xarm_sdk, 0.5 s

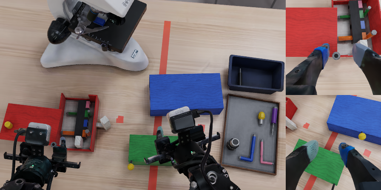R 245 -28 131, 65 34 -68, 42 -91 -6, 35. L 206 240 81, 73 -2 -68, -3 -100 -1, 33. Camera 37 13 890, 35 3 -94, 9 -100 0
right.set_servo_cartesian([245.5, -27.5, 131.5, -175.1, -47.2, 21.2])
right.set_gripper_position(320)
left.set_servo_cartesian([206.3, 240.2, 80.7, -179.4, -46.8, -2.2])
left.set_gripper_position(307)

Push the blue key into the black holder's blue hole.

right.set_servo_cartesian([235.9, -105.8, 103.9, -176.3, -41.6, 11.1])
right.set_gripper_position(261)
left.set_servo_cartesian([207.2, 193.4, 70.4, -180.2, -45.1, 2.0])
left.set_gripper_position(308)
